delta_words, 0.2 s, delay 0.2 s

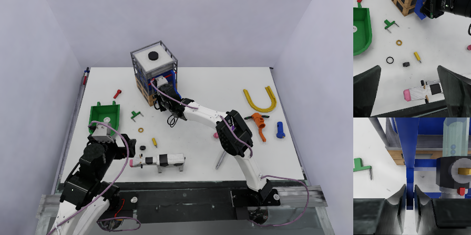R -62 889 628, -43 55 72, 86 -1 52, 11. L -193 754 350, 20 33 92, 96 -27 -12, 93. Camera 981, 2 86 52, 100 -2 0

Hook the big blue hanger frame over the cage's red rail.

R left 6 away 8 tipaway 0 close 11 L right 0
